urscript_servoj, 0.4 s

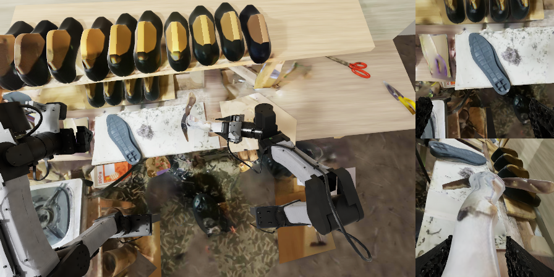R joints 16 92 44 15 -50 -57, 342 -76 141, 31 88 -36, 87 -11 48, 48. L joints 13 76 99 -84 7 11, 273 353 316, 49 0 -87, -1 -100 -1, 94. Camera 67 -20 878, 30 -2 -96, -6 -100 0
servoj([0.2838, 1.6108, 0.7723, 0.2614, -0.8705, -1.0000]) # right
rq_move(124) # right
servoj([0.2204, 1.3245, 1.7338, -1.4692, 0.1136, 0.1971]) # left
rq_move(0) # left

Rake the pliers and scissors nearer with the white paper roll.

servoj([0.2759, 1.5523, 0.7510, 0.3692, -0.8435, -0.9690]) # right
rq_move(242) # right
